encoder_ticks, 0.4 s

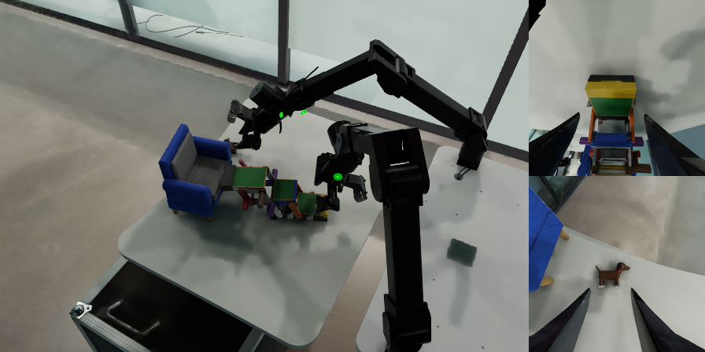R joints 16 147 113 -12 -1 -3, 609 -101 45, 62 21 -75, 36 -93 4, 58. L joints -51 125 87 -46 -20 107, 316 4 62, 32 13 -94, -39 92 0, 93. Camera 58 757 1024, 32 -58 -75, -88 -48 0
2229,3725,3329,1910,2038,2011,58,1470,3469,3036,1526,1822,3266,93

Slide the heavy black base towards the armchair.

2229,3725,3329,1912,2038,2011,57,1480,3500,3024,1574,1823,3277,93
